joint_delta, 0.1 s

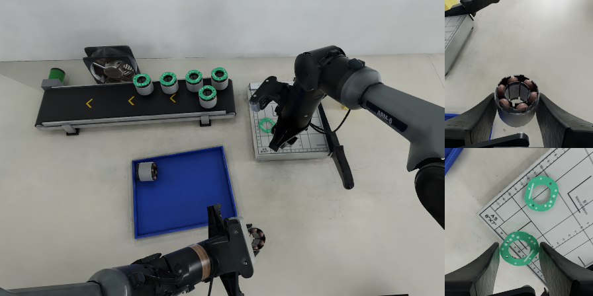R joints 20 120 -91 3 63 -33, 395 -147 48, 1 3 -100, 78 -63 -1, 43. L joints -64 105 -30 1 -31 20, 172 -46 29, 33 -69 -64, -94 -22 -26, 43. Camera 89 9 589, 46 -2 -89, -4 -100 0

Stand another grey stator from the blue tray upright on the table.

R500500500500500500492 L468580496503340374494
